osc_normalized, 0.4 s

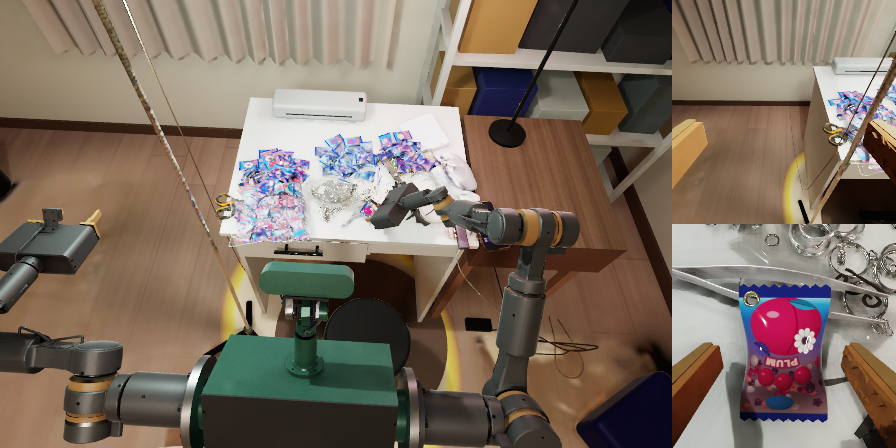R 599 -145 23, 30 51 -81, 86 -50 0, 54. L 327 500 365, 93 1 -36, 1 -100 1, 72. Camera -107 -50 1091, 52 2 -85, 6 -100 2

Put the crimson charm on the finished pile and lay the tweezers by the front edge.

[0.001, 0.003, -0.039, 0.000, 0.000, 0.000, -0.50, 0.000, 0.000, 0.000, 0.000, 0.000, 0.000, -1.00]
